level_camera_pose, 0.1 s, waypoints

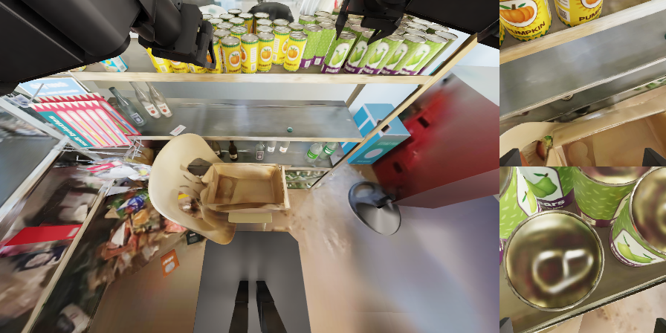R 275 147 475, 19 84 51, 93 1 -36, 75. L -109 151 351, 23 77 60, 94 0 -35, 64. Base. Camera 247, 1 87 49, 100 -1 0
R569537369519584551593501464075 L473538338523577560594500465064 B500500500

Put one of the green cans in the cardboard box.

R569536369520584551593500463075 L473538338523576560593500464064
